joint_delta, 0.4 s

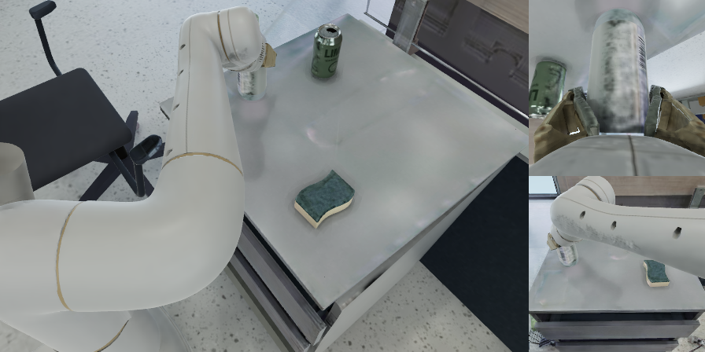R joints 22 0 31 94 -14 41 -162, 566 155 113, 53 46 -71, -65 76 0, 72. Camera 170 -408 669, 34 45 -83, 80 -61 0

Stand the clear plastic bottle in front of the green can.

R501508498507492485505460
